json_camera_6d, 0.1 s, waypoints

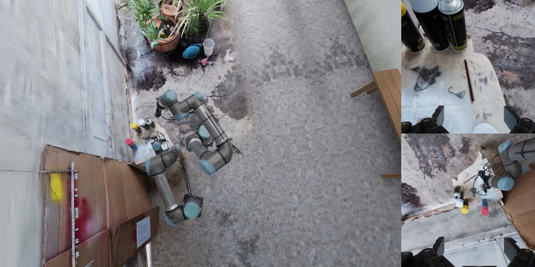R -320 -179 1447, -46 16 87, -15 95 -26, 87. L -448 79 2115, -13 -13 98, 95 -31 8, 88. Camera 2235, 0 -23 -97
{"right": {"position": [-0.320, -0.179, 1.447], "rotation": [0.876, 0.252, 0.411, -0.154, 0.954, -0.256], "gripper": 0.087}, "left": {"position": [-0.448, 0.079, 2.115], "rotation": [-0.290, -0.942, -0.166, 0.949, -0.306, 0.080], "gripper": 0.088}}

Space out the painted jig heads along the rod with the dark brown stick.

{"right": {"position": [-0.320, -0.179, 1.447], "rotation": [0.876, 0.252, 0.411, -0.154, 0.954, -0.256], "gripper": 0.087}, "left": {"position": [-0.444, 0.083, 2.123], "rotation": [-0.306, -0.937, -0.167, 0.944, -0.321, 0.074], "gripper": 0.088}}
